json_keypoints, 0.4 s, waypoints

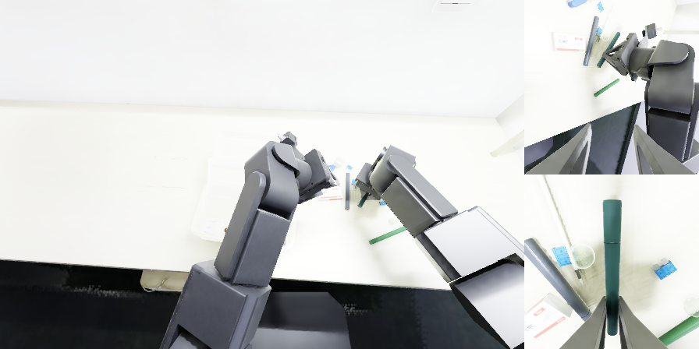R 514 -267 32, -2 3 -100, -59 -81 -1, 11. L 453 -106 207, 12 -74 -67, 14 -65 75, 42. Base. Camera 219 25 645, 52 1 -86, 0 -100 -1
{"right": {"points": [517.1, -270.5, 151.6, 523.6, -254.8, 31.8, 505.2, -279.7, 31.6]}, "left": {"points": [438.5, -17.4, 287.2, 456.8, -126.0, 230.3, 448.4, -85.6, 184.2]}, "base": [0.0, 0.0, 0.000]}

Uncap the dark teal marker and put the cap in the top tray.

{"right": {"points": [497.9, -265.1, 220.0, 505.6, -231.8, 104.6, 497.9, -249.8, 100.6]}, "left": {"points": [438.7, -16.6, 287.6, 457.2, -125.3, 231.1, 448.9, -85.3, 185.0]}, "base": [0.0, 0.0, 0.001]}
